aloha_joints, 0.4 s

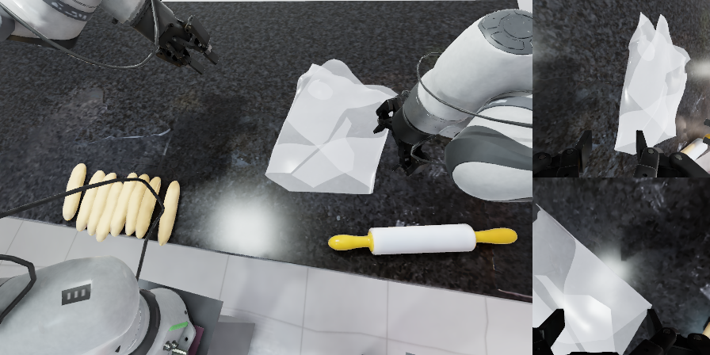R joints 113 -40 -99 -143 -60 144 117, 456 -112 118, 12 18 -98, -83 -52 -20, 88. L joints 30 10 -17 -120 -36 118 28, 553 314 223, 6 -57 -82, 8 -82 57, 50. Camera 78 -15 717, 39 22 -89, 24 -96 -13
[0.526, 0.168, -0.289, -2.102, -0.636, 2.067, 0.496, 0.56, 1.967, -0.704, -1.722, -2.490, -1.048, 2.519, 2.038, 1.00]

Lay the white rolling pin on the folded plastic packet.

[0.526, 0.168, -0.289, -2.102, -0.636, 2.067, 0.496, 0.56, 1.751, -0.645, -1.531, -2.624, -0.990, 2.471, 2.107, 1.00]
